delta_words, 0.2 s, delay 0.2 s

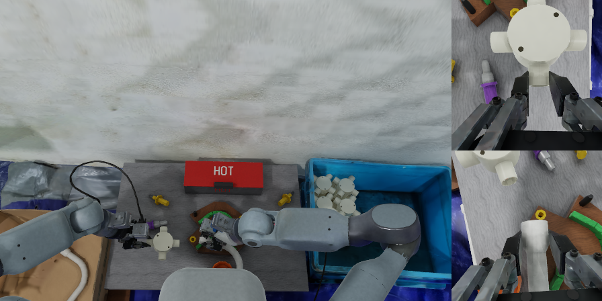R -41 1261 368, -49 86 13, 27 1 96, 31. L -224 1259 358, 45 89 1, 1 1 -100, 22. Camera 1555, 2 87 49, 100 -2 0

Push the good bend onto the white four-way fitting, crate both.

R right 1 tipaway 0 close 31 L right 54 up 16 away 46 cw 16 tipleft 2 close 22
